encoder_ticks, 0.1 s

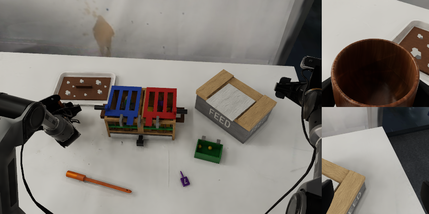R joints -25 78 -59 5 22 -5, 387 -415 273, 78 -24 -57, -29 -96 0, 99. L joints -15 121 -46 -59 -51 16, 434 363 49, 71 55 -44, 62 -79 0, 76. Camera -152 -69 821, 63 5 -77, 8 -100 0
1763,2933,1376,2100,2293,1994,99,1876,3419,1527,1380,1463,2227,76

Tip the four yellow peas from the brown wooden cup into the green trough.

1763,2933,1376,2100,2293,1994,99,1875,3448,1519,1395,1441,2199,34
